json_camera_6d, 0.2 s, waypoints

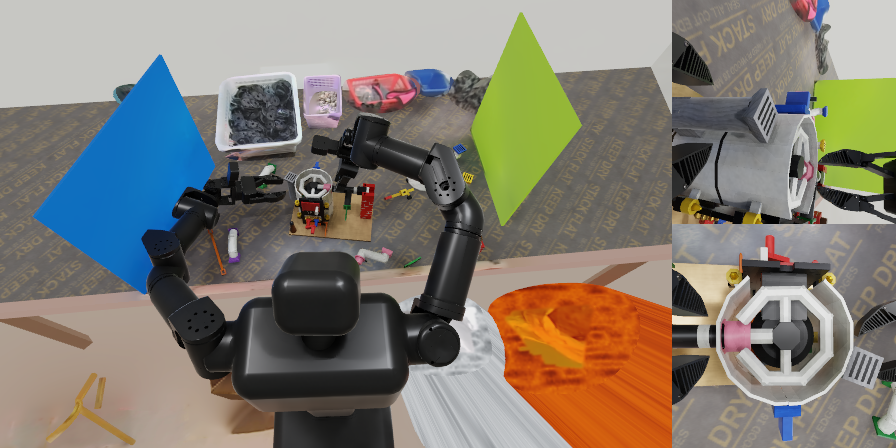R 9 -129 1225, -25 45 85, 10 -87 49, 32. L -188 -127 1315, 94 -10 33, 26 83 -49, 50. Camera 1178, -1 -49 -87
{"right": {"position": [0.009, -0.129, 1.225], "rotation": [-0.962, -0.209, -0.174, 0.100, -0.866, 0.489], "gripper": 0.032}, "left": {"position": [-0.188, -0.127, 1.315], "rotation": [0.232, -0.544, -0.806, 0.260, 0.833, -0.488], "gripper": 0.050}}

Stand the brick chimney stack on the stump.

{"right": {"position": [0.013, -0.137, 1.210], "rotation": [-0.962, -0.216, -0.166, 0.111, -0.868, 0.484], "gripper": 0.033}, "left": {"position": [-0.188, -0.127, 1.315], "rotation": [0.239, -0.545, -0.804, 0.265, 0.833, -0.486], "gripper": 0.050}}
